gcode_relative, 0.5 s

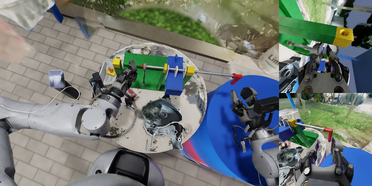R 502 -308 243, 87 47 -14, 48 -88 1, 41. L 482 104 221, 96 -16 -21, 23 9 97, 7. Camera 233 -4 805, 27 8 -96, 28 -96 0

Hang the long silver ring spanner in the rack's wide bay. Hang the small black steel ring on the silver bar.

T1 G91 G1 X13.2 Y-6.8 Z-6.5 A1.7 B0.5 C-2.7 S41.3
T2 G91 G1 X0.0 Y0.0 Z0.0 A0.0 B0.0 C0.0 S0.0
